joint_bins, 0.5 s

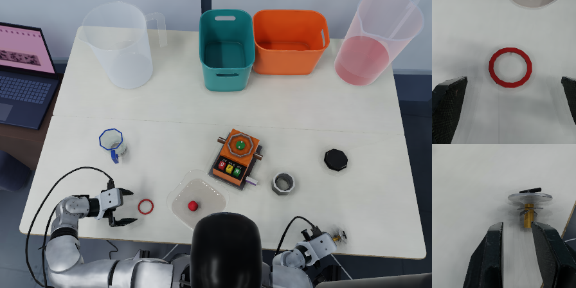R joints 33 -27 13 -46 39 0 -77, 134 -294 45, 48 -76 -44, -85 -52 -4, 22. L joints -7 81 -33 28 -52 -34 -71, 197 261 44, 22 -74 -63, -96 -28 0, 74. Camera -16 21 990, 41 1 -91, 5 -100 1

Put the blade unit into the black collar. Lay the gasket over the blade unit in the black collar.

134 143 123 130 124 125 136 67 128 128 128 128 128 128 128 231
